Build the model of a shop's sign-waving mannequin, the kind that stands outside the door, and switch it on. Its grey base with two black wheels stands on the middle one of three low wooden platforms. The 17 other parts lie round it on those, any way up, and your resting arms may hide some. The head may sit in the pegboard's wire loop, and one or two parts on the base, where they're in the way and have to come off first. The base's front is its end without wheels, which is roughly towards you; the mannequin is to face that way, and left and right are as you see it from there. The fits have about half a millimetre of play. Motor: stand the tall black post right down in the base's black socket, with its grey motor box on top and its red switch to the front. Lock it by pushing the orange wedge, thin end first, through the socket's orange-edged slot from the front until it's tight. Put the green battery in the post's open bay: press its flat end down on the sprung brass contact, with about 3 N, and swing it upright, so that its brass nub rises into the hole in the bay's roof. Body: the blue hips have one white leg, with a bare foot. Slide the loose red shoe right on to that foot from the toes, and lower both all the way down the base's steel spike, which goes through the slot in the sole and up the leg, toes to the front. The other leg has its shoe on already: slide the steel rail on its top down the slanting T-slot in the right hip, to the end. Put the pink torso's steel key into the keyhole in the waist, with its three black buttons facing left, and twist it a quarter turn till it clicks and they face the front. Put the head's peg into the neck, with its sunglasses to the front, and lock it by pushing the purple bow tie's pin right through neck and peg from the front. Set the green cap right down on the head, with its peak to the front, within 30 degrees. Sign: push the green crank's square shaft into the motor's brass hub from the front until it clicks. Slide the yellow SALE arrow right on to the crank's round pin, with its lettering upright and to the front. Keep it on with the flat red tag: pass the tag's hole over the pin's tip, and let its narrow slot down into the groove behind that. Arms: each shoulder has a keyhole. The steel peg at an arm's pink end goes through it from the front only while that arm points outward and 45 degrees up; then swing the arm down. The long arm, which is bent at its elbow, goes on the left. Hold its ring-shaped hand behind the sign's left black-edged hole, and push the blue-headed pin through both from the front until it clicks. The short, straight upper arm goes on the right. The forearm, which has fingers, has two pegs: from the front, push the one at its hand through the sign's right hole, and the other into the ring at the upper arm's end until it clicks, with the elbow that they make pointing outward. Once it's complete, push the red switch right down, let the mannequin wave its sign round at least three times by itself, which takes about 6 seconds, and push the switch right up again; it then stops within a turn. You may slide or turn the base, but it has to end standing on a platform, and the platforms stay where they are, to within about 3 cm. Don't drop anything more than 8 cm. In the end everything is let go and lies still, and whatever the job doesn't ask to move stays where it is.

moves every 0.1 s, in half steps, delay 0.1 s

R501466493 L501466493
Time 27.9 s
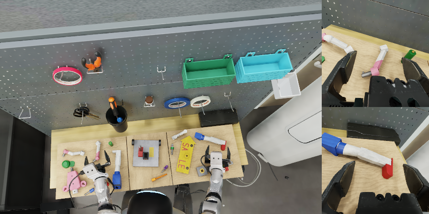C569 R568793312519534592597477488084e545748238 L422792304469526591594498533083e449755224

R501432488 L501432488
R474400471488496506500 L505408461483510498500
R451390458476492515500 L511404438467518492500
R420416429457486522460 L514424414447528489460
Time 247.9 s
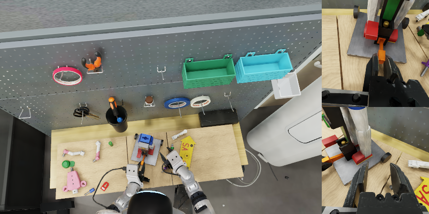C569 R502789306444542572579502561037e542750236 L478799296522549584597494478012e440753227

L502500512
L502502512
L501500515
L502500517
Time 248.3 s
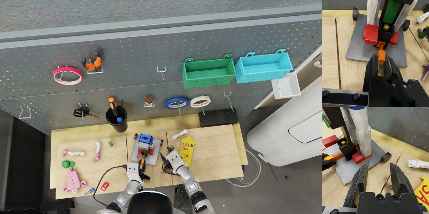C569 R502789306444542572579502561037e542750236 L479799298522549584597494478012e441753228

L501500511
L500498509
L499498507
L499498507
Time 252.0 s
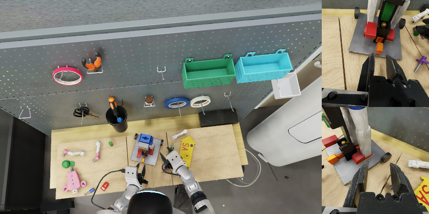C569 R502789306444542572579502561037e542750236 L476795292521550584598494479021e437750223

L386470527506462515507
L370470545508454516507
L364490568508450512507
L368506584507446505500
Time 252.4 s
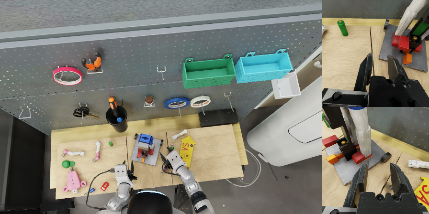C569 R502789306444542572579502561037e542750236 L457791298496547588600505502029e435749224

L388524576503450496500
L410532556499456489500
L444524527497472490500
L470512511499486494500
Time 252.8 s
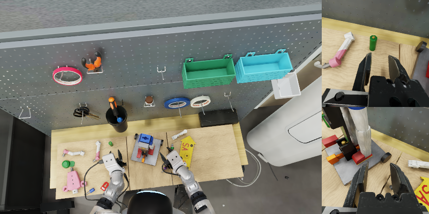C569 R502789306444542572579502561037e542750236 L442795309476547585597502526030e437752230

L487502505501494497500
L491498505
L493498504
L494496505
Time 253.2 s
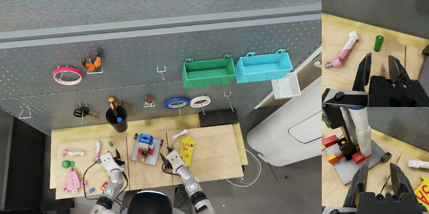C569 R502789306444542572579502561037e542750236 L441795309475548584596502527030e438752230

L494498505
L494498505
L494496505
L494496505
L494496505
L494496505
L496498505
L497498506
L497498504
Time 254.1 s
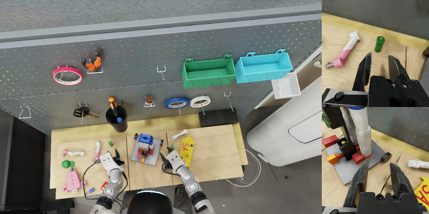C569 R502789306444542572579502561037e542750236 L440795309475547584596501528030e438752231

hold
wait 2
L492512524
L487526545
L482532548
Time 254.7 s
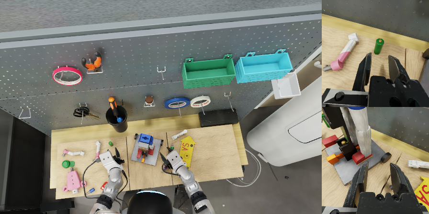C569 R502789306444542572579502561037e542750236 L440796314475546585596500528030e439752234

L482532534496500500500
L486520516
L494512505
L498504501
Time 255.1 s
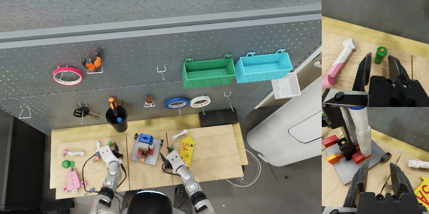C569 R502789306444542572579502561037e542750236 L437800318475548584596501528030e441753240

hold
L502500504502500499469
L500498504502500499469
L499498503502500499482
